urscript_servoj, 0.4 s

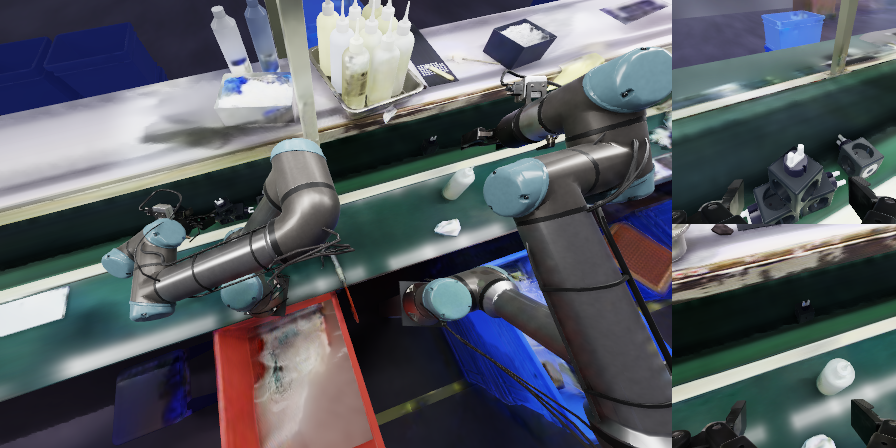R joints -72 -54 -111 -77 82 -165, 377 -359 424, 49 1 -87, 2 -100 1, 87. L joints 19 -51 -144 -102 43 -54, 275 518 186, 79 -7 -61, -9 -100 0, 88. Camera -67 4 873, 41 4 -91, 4 -100 -2
servoj([-1.2502, -0.9401, -1.9424, -1.3421, 1.4261, -2.8785]) # right
rq_move(1) # right
servoj([0.3232, -0.8967, -2.5134, -1.7843, 0.7562, -0.9457]) # left
rq_move(0) # left

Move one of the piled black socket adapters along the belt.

servoj([0.2408, -0.9168, -2.5643, -1.6327, 0.7226, -1.0543]) # left
rq_move(93) # left
